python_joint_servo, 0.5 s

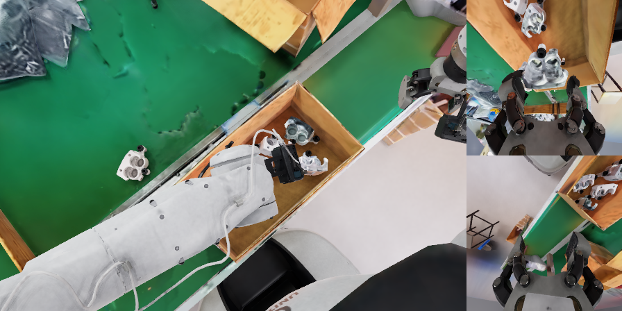R joints 104 -51 -128 -119 -107 -31 -49, 212 -454 292, -11 13 -99, 75 66 0, 89. L joints -18 -89 20 -98 8 -12 -65, 310 -75 213, 13 -6 -99, -93 34 -14, 80. Camera 229 -9 958, 18 -13 -98, -60 -80 0
right.servo_j([1.817, -0.890, -2.233, -2.080, -1.873, -0.545, -0.851])
right.gripper.move(0.089)
left.servo_j([-0.312, -1.561, 0.345, -1.707, 0.137, -0.204, -1.130])
left.gripper.move(0.080)

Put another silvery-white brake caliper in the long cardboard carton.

right.gripper.move(0.088)
left.servo_j([-0.134, -1.627, 0.470, -1.581, 0.295, -0.180, -1.030])
left.gripper.move(0.039)
